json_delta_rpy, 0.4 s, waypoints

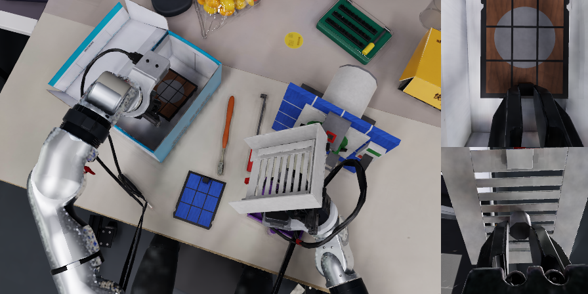R 284 -41 229, 14 65 74, -94 -16 32, 18. L 366 253 72, 33 -9 -94, -21 -98 2, 11. Camera 140 12 807, 25 11 -96, 39 -92 0

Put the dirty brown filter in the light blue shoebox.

{"right": {"rotation": {"roll": 0.0, "pitch": -0.1, "yaw": 0.0}, "grip": 0.00}, "left": {"position": {"x": 1.1, "y": 0.5, "z": -17.9}, "rotation": {"roll": 0.4, "pitch": -0.3, "yaw": -0.2}, "grip": 0.00}}
